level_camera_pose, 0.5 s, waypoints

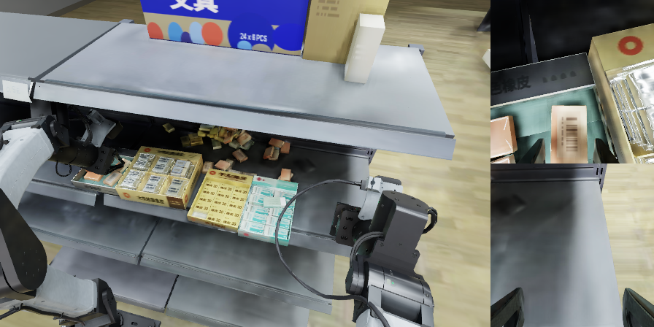R 234 463 307, 23 52 83, 96 0 -27, 70. L -343 503 494, 23 80 56, 91 1 -41, 32. Camera 557, 0 72 69, 100 0 0
R558616327523552583596500473070 L414626373523580556591501459032

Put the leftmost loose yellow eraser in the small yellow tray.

L416612385508542590600500491033
